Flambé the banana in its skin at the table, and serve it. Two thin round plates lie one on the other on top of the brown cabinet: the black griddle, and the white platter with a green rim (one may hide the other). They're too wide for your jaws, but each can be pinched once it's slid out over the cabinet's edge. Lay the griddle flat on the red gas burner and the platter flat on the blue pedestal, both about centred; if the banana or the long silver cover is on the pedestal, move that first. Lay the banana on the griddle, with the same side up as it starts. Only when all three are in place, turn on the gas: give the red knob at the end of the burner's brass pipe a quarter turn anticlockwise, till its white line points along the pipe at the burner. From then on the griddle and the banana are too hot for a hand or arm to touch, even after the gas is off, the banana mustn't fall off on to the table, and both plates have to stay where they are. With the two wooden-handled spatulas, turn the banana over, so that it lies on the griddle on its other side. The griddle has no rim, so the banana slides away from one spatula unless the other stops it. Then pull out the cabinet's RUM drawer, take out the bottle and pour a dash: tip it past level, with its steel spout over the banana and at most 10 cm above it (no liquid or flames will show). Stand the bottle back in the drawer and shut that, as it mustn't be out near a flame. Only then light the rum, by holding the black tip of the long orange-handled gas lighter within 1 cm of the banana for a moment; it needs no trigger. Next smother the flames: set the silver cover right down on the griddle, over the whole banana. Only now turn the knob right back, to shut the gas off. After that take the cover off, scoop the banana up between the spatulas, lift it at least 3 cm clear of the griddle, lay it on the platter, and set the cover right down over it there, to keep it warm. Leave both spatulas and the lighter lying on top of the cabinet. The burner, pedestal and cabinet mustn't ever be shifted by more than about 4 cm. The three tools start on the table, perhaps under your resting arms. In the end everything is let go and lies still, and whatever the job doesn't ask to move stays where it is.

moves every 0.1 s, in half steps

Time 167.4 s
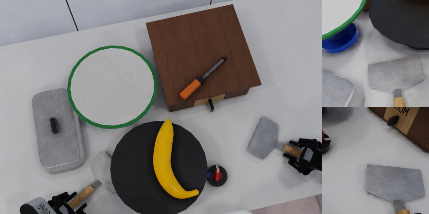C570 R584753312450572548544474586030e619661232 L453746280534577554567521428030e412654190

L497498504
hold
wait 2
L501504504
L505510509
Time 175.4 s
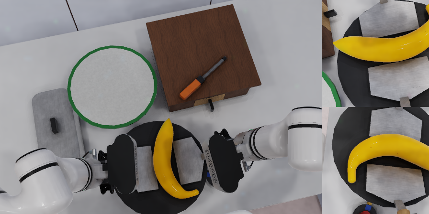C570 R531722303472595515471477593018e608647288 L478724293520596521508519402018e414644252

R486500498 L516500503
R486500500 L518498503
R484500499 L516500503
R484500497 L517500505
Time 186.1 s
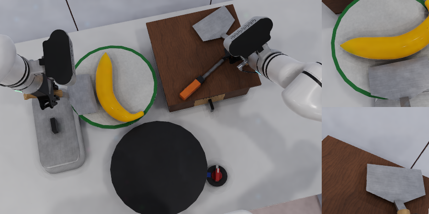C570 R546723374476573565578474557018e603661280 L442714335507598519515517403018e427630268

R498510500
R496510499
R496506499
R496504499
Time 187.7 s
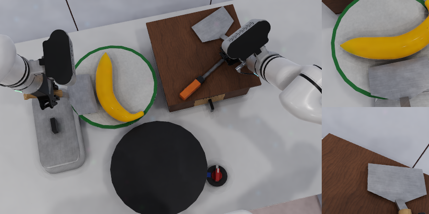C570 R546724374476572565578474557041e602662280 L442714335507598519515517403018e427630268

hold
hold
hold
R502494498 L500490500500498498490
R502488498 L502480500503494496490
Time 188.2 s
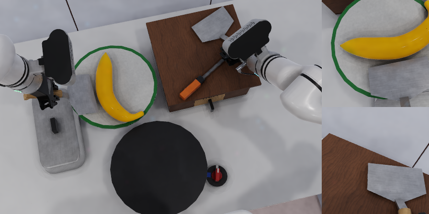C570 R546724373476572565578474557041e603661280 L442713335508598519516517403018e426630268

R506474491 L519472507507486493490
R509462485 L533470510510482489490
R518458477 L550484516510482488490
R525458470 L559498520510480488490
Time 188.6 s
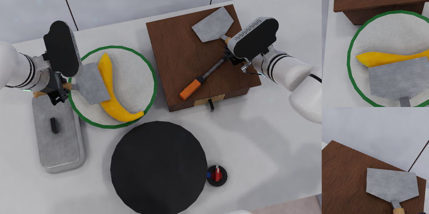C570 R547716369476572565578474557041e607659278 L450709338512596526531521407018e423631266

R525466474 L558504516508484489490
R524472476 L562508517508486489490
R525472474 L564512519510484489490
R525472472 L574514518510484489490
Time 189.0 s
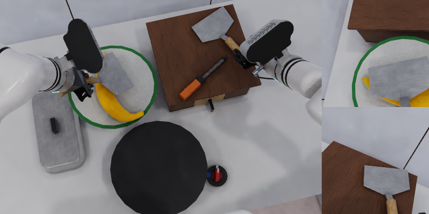C570 R552710364476572565578474557041e612657275 L463710341516593534545524414018e426635266

R520480479 L572514518508484489490
R514488486 L574514520510486489490
R510492489 L576512521510486489490
R505494495 L578512519510484489490
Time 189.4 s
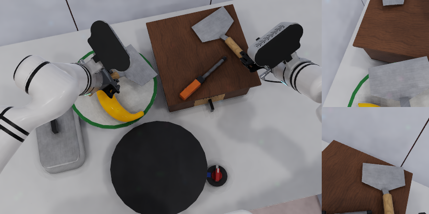C570 R554707361476572565578474557041e615655273 L476713345518589542558525422018e431641267

L578512519510484489490
L580510519510486488490
L578510519510486488490
L578510519510486489490
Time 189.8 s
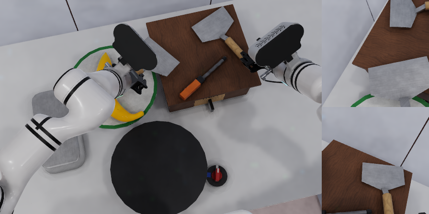C570 R554707361476572565578474557041e615655273 L490716350519585550570524433018e439646268

L578512519510486489490
L580512519510486489490
L573512514508486491490
L565508511508490491490
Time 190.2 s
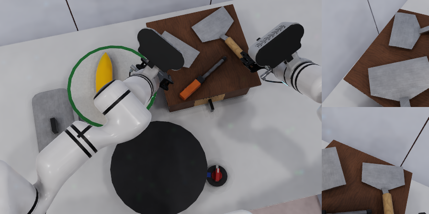C570 R554707361476572565578474557041e615655273 L503718353518580557579522443018e449650269

L545504508505494495490
L533508508505496497490
L529510509505496497490e521494506
L530512505505496497490e517490507
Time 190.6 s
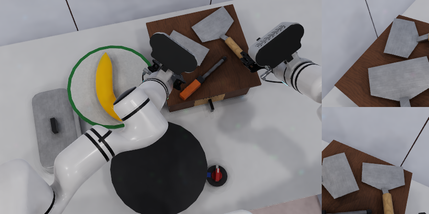C570 R554707361476572565578474557041e615655273 L509721354518578559582521447018e454651269

L523504506503498496490
L517500505
L510504504
L508508501
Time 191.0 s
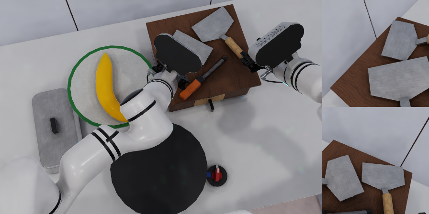C570 R554707361476572565578474557041e615655273 L511723355518578560583521448018e456650269

L506510501502500498490
L506510501
L504510499e501488508
L504508499e500482510
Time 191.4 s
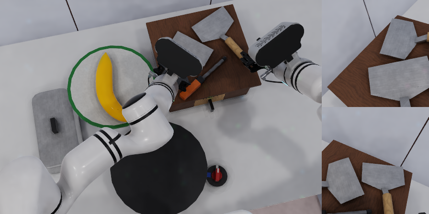C570 R554707361476572565578474557041e615655273 L512725355518577561583521448019e457650269

hold
hold
hold
hold
L500500498498498500514
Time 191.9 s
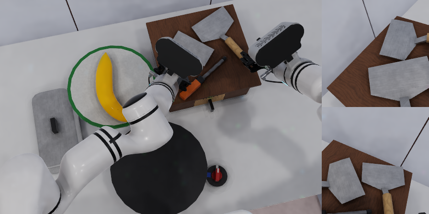C570 R554707361476572565578474557041e615655273 L512725355519577561583521448019e457649270

L500500498498498500512
L500500498500500500510
L504498501
L502500500
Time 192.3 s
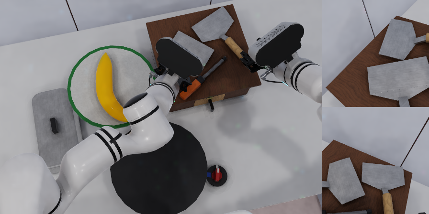C570 R554707361476572565578474557041e615655273 L512725355519577561583521448029e457649270

hold
hold
L498492498
L499486496
L488472488500496500500
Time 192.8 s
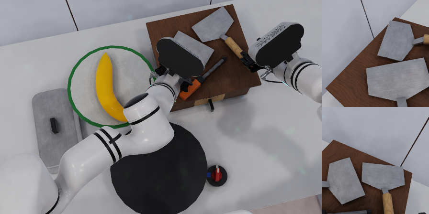C570 R554707361476572565578474557041e615655273 L512723354519577561583520448029e455648270

L478462476498494500500
L466462464498490500500
L453468456498484498500
L454478460498486498500e452494494
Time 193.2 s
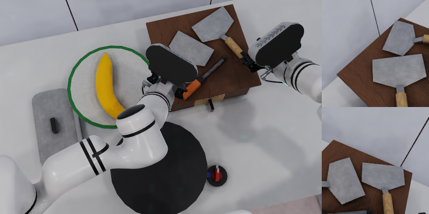C570 R554707361476572565578474557041e615655273 L507716346516578561587518455029e447648269

L446488460498486500500e453496490
L440490458498484498500
L437496453496482497500
L456500472498488500500
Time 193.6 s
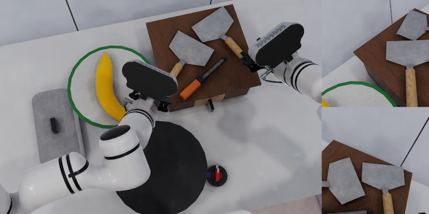C570 R554707361476572565578474557041e615655273 L497714337511579561592515464029e438649266

L455504480498490500500
L444508472498486498500
L426514467496482497500
L451510480498488498500
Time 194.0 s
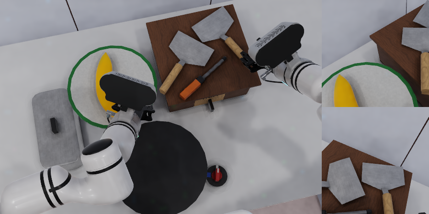C570 R554707361476572565578474557041e615655273 L487715332507579560595512472029e432651262

L450510482498488498500
L441512474498488498500
L424518469496484497500
L446512481498488500500
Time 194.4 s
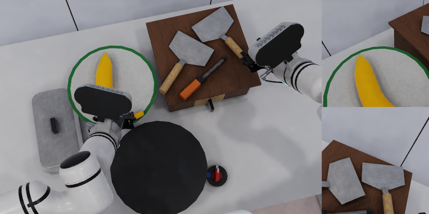C570 R554707361476572565578474557041e615655273 L477717327504580560598510480029e425652256

L448512481498488500500
L443512476498486498500
L426518469496482497500
L449512479498488498500
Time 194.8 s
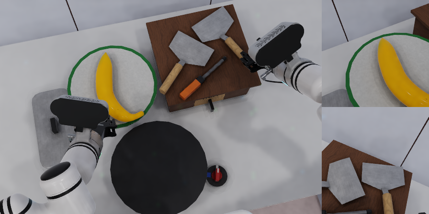C570 R554707361476572565578474557041e615655273 L466720322500581559599508490029e419653249

L448512481498488498500
L441512476497486495500
L426518469496484497500
L451512480498490498500
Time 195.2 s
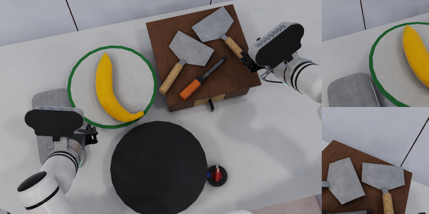C570 R554707361476572565578474557041e615655273 L455723318496582557600505498029e413653242

L451518490498486498500
L444524495497482495500
L435530491494480497500
L461518493496488497500
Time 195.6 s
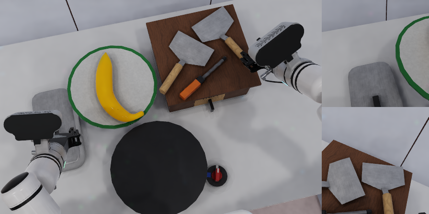C570 R554707361476572565578474557041e615655273 L445727317492583555600503509029e411653237

L473518502498490498500
L474522508499488496500
L472522508498488498500
L483518507498492498500
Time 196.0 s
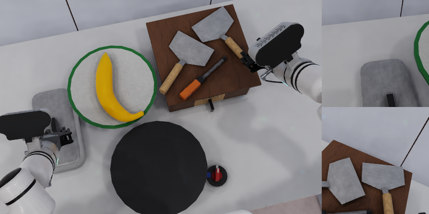C570 R554707361476572565578474557041e615655273 L440731318489584553599502517029e411654236

L487514506498494498500
L489512504498494498500
L491510505
L495510505500496498500
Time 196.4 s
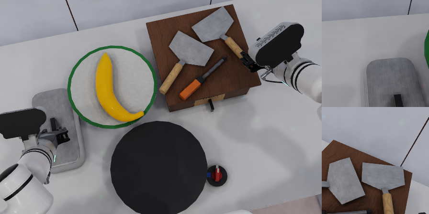C570 R554707361476572565578474557041e615655273 L437733319488585552598501520029e411655236

L493508505500494498500
L493508505
L495506503
hold
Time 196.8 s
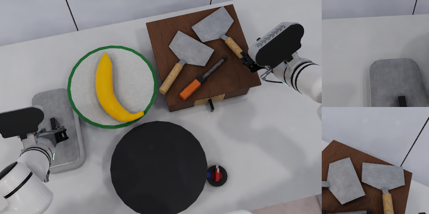C570 R554707361476572565578474557041e615655273 L436734320488585552597500523029e412655236

hold
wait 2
L499506504
L497512508
L498520514
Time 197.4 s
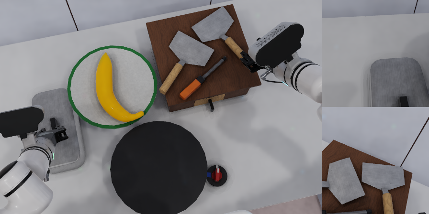C570 R554707361476572565578474557041e615655273 L435736321488585552597500523029e413656237

L499524518
L502516512
L502512511
L502512512
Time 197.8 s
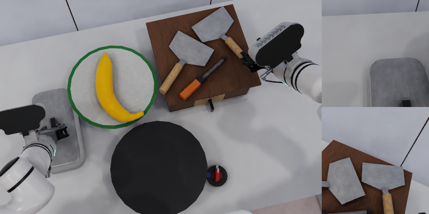C570 R554707361476572565578474557041e615655273 L435740323488585552597500523029e414657238

L500512510
L502510511
L501506508
L503506509
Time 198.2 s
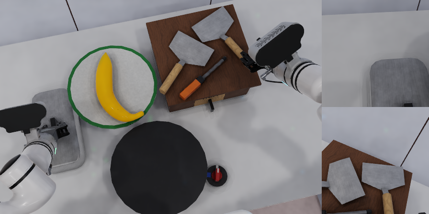C570 R554707361476572565578474557041e615655273 L435742325488585552597500523029e415658239

L501508508
L501508506
L503504505
L504500503
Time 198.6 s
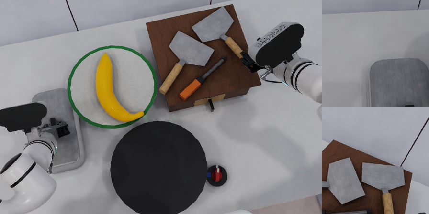C570 R554707361476572565578474557041e615655273 L434744326488585552597500523029e416658239

hold
hold
hold
L502500502500500500471
L502500502498500500471
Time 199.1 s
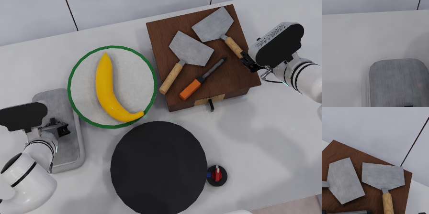C570 R554707361476572565578474557041e615655273 L435744326488585552597500523015e416658239

L500500500498500500482
L500498500500500500489
L500500500500500500489
L498500500500500500489
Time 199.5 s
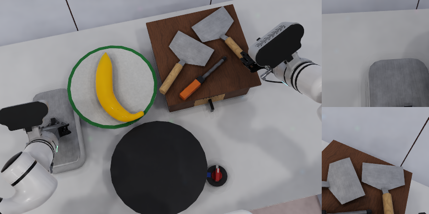C570 R554707361476572565578474557041e615655273 L435744326488585551597500523012e416658240

L498494500
L498488500
L494470501
L489452502
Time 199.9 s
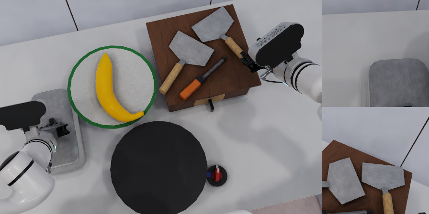C570 R554707361476572565578474557041e615655273 L435740325488585551597500523012e414656240

L479426505
L473410506502498500490
L461398506
L457394503
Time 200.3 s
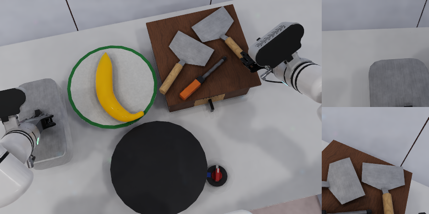C570 R554707361476572565578474557041e615655273 L430723325489585551597499524012e408647240

L463396504502496502490
L472402508502494502490
L508426515500492502490
L535446524502490502490
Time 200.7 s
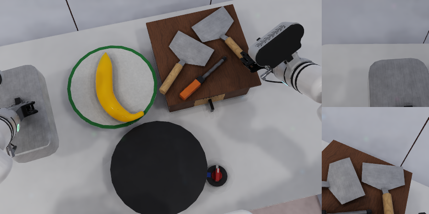C570 R554707361476572565578474557041e615655273 L427706326484585550595500530012e406638244

L566472529502492500490e544510564
L574490531502494500490
L578498529500492500490
L576498529500492500490
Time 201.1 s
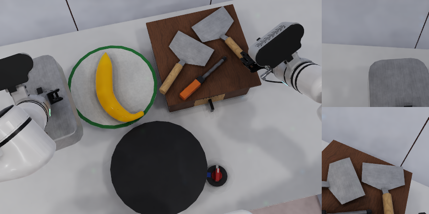C570 R554707361476572565578474557041e615655273 L439705331480585549593500537012e416639256

L578496531502492500490
L578498529502492500490
L552496519
L552498519500498500490
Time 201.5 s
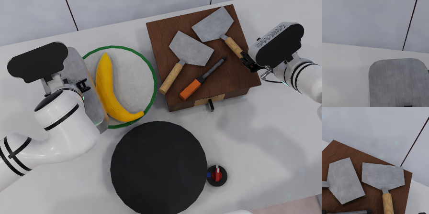C570 R554707361476572565578474557041e615655273 L451705336478585548591500542012e428640265

L555500523500490500490
L575498527502492500490
L554496517
L540498513500498500490
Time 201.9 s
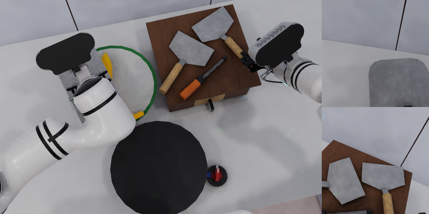C570 R554707361476572565578474557041e615655273 L461705340475585546588500547012e439640271

L534498514500494500490
L538496515
L535496512502498500490
L525498510
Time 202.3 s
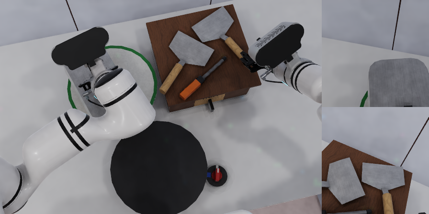C570 R554707361476572565578474557041e615655273 L467705342474585545587500550012e446639273

L521498510
L513496506
L511496506502498500490
L513496506
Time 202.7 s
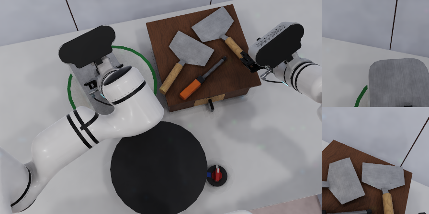C570 R554707361476572565578474557041e615655273 L470705343473585545586500551012e449638274

L517496507
L517498507500498500490
L511498506
L508496503
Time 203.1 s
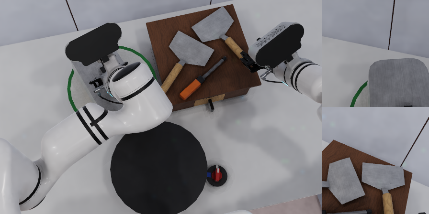C570 R554707361476572565578474557041e615655273 L472705343473585545585500552012e452638275

L504498503
hold
hold
hold
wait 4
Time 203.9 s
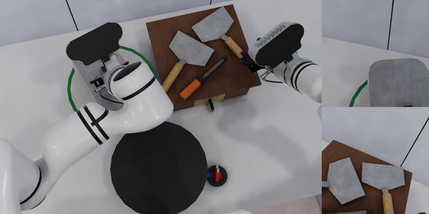C570 R554707361476572565578474557042e615655273 L472705344473585545585500552012e452638275

L500506500
L500512502
L498528500
L496538499
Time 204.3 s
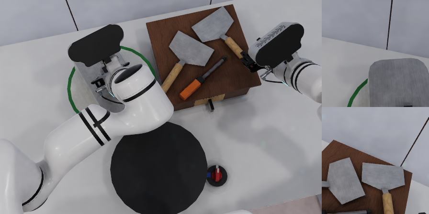C570 R554707361476572565578474557041e615655273 L472708344473585546586500552012e453639274

L498528498
L500524498
L498524500
L497526495
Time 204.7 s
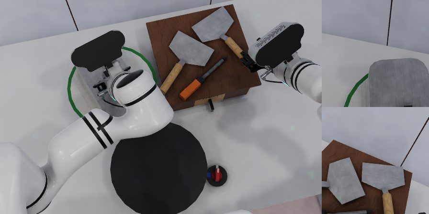C570 R554707361476572565578474557041e615655273 L472713344473585545586500552012e453641273

L496522497
L498514498
L498512498
L498514500
